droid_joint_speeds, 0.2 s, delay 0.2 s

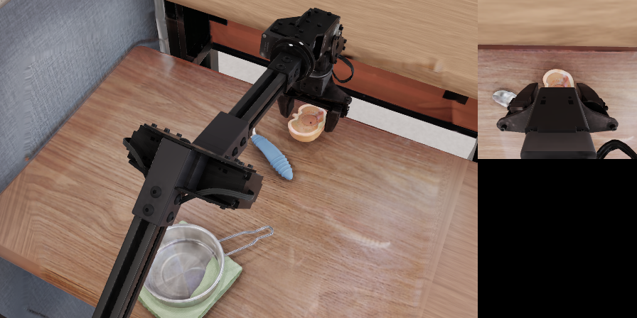R joints -3 54 -47 2 76 -4, 502 -15 43, 8 0 -100, 3 -100 0, 55. Camera 18 -152 607, 53 27 -81, 45 -89 0

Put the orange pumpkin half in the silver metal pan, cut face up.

[-0.02, 0.00, 0.01, 0.01, -0.01, 0.02, 0.75]
